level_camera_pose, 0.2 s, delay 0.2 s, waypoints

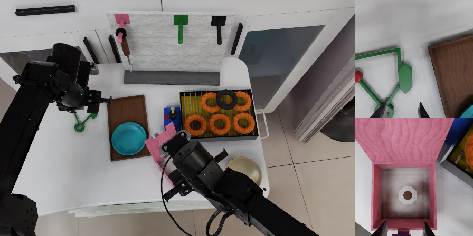R 21 670 139, -27 89 37, 81 0 58, 33. L -249 694 317, 2 98 20, 100 0 -10, 32. Camera 761, 0 93 38, 100 0 0
R505667285473589537581500558033 L438673329502598520600500490032

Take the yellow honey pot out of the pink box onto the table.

R504672286473589537581500558034 L438673329503598520600499490031
